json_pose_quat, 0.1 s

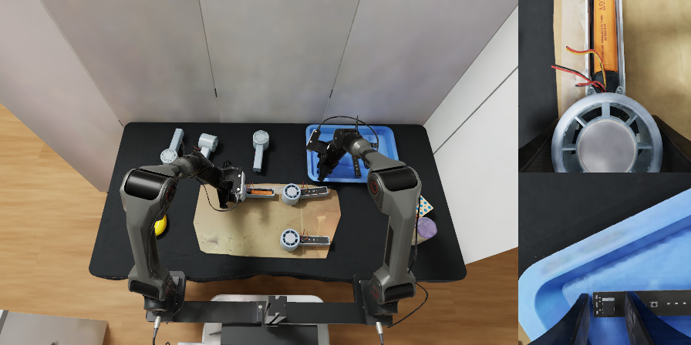R 423 -186 21, 6 14 -99, 91 -41 -1, 23. L 323 109 32, 0 -51 -86, -100 2 -1, 59. Camera -110 30 1013, 46 1 -89, 2 -100 0
{"right": {"position": [0.423, -0.186, 0.021], "rotation": [0.045, -0.837, -0.541, -0.062], "gripper": 0.023}, "left": {"position": [0.323, 0.109, 0.032], "rotation": [0.186, 0.674, -0.690, 0.188], "gripper": 0.059}}

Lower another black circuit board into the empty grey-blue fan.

{"right": {"rotation": [0.046, -0.838, -0.541, -0.063], "gripper": 0.024}, "left": {"position": [0.322, 0.108, 0.030], "rotation": [0.185, 0.671, -0.694, 0.185], "gripper": 0.018}}
